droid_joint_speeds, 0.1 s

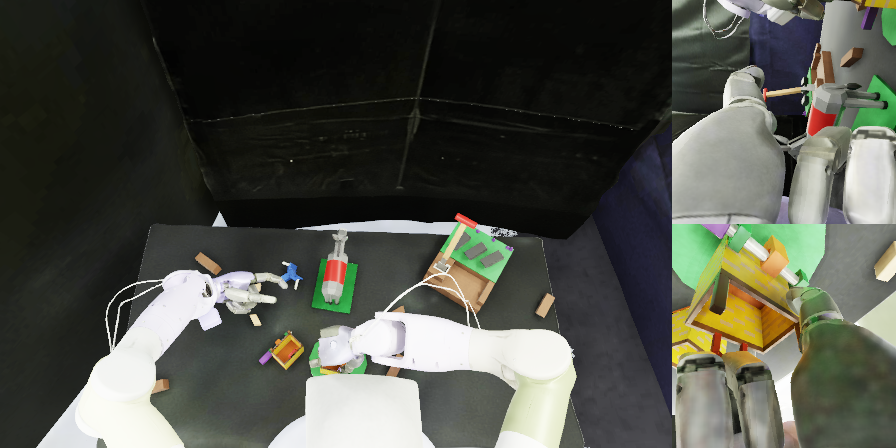R joints 90 -32 -26 101 -125 5 15, 327 30 78, -2 2 -100, -26 -97 -2, 48, tips -45 -74 198, -43 -132 196, -18 -81 94, 4 -77 91, 19 -89 78. L joints 90 -43 -38 62 -16 42 21, 473 170 164, -42 -90 -10, 63 -21 -75, 83, tips -56 56 197, -55 153 196, -19 77 97, 5 76 97, 19 85 80. Camera 75 38 1285, 47 -2 -88, -2 -100 1

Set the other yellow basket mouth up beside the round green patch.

[0.03, -0.01, -0.05, 0.00, -0.05, -0.10, 0.01, 0.68, 0.000, 0.000, 0.000, 0.000, 0.000, 0.000, 0.000, 0.000, 0.000, 0.000, 0.000, 0.000, 0.000, 0.000, 0.000, 0.00, 0.00, 0.00, 0.00, 0.00, 0.00, 0.00, 0.10, 0.000, 0.000, 0.000, 0.000, 0.000, 0.000, 0.000, 0.000, 0.000, 0.000, 0.000, 0.000, 0.000, 0.000, 0.000]
